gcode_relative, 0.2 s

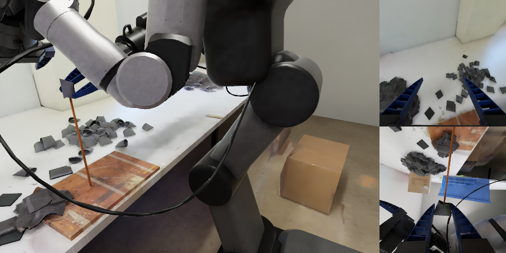R 225 311 240, 12 92 -38, -98 7 -16, 40. L 441 311 264, 79 -23 -57, -30 -95 -3, 102. Camera -209 598 352, 44 -81 -39, -88 -48 0

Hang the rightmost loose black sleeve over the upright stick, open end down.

T1 G91 G1 X0.0 Y-0.1 Z-3.0 A0.0 B0.0 C0.0 S0.0
